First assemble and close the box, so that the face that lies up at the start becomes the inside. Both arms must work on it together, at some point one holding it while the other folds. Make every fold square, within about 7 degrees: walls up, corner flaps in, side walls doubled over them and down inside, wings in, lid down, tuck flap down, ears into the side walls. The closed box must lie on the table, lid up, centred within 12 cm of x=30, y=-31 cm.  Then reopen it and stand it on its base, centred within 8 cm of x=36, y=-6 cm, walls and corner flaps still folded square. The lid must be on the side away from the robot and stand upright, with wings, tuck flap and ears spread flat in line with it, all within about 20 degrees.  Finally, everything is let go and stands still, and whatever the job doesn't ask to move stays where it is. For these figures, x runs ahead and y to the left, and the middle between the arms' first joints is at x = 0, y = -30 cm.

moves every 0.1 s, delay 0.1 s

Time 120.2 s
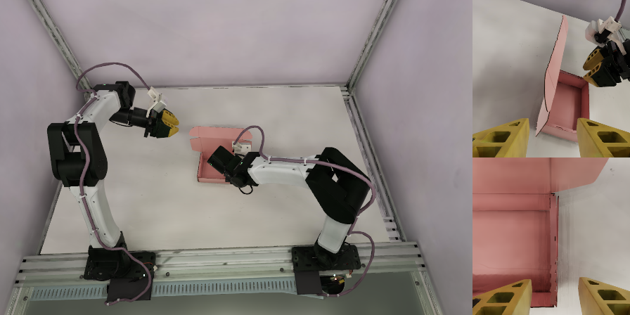C558 R500708364502583555600501495032 L450677386592539501512474404032

R524478501492493498500
R522480498486487499500
R518481496482482501500
R513478495482478504500
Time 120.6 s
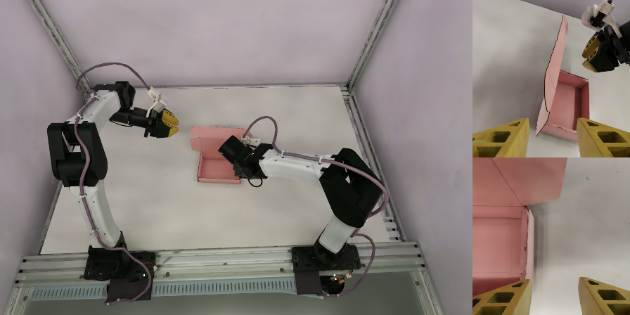C558 R509705366503587549600498497032 L450677386592539501512474404032

R508473495483475508500
R506472494485474511500
R505471494486473513500
R504471494488472515500
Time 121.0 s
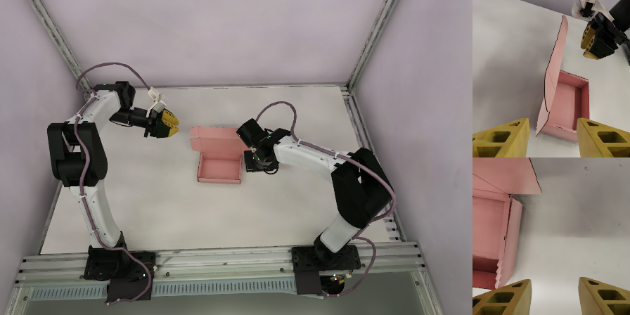C558 R515703366493595532599503514032 L450677386592539501512474404032

R503470494490471518500
R501468496493471520500
R499466497495472522500
R496464500498472524500
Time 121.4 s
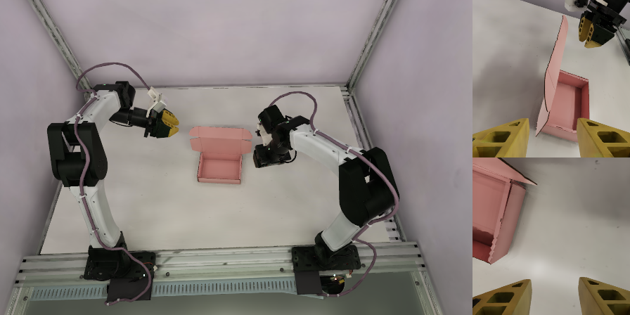C558 R520700367477596516593518531032 L450677386592539501512474404032

R495465501500473525500
R493468502502474526500
R491472503503475526500
R489473505505476527500
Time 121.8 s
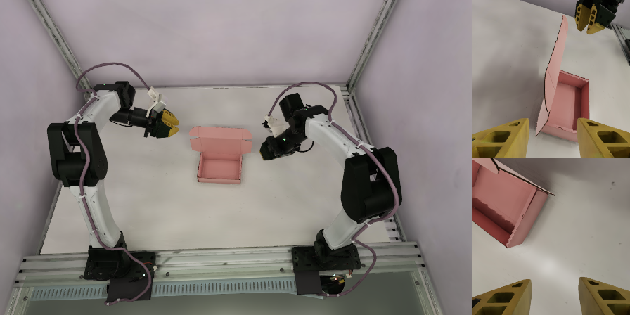C558 R522694370456589509581535548032 L450677386592539501512474404032

R488471507507477527500
R486469509510479528505
R486468511512481529505
R486468511514483529500
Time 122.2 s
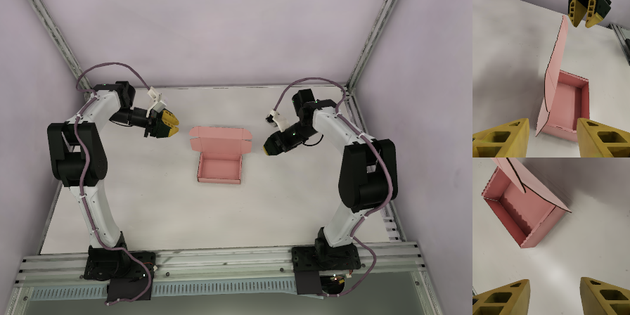C558 R522691374438578503563547562035 L450677386592539501512474404032

R486467513516484529500
R486465515519486529500
R487464518521488529500
R488463520523490529500
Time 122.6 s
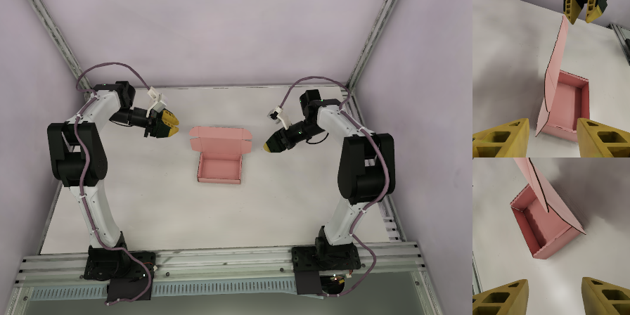C558 R520688376423564501544553572036 L450677386592539501512474404032

R490464521524491529500
R491470515519493523500
R493476508513494517500
R494481502508495512500
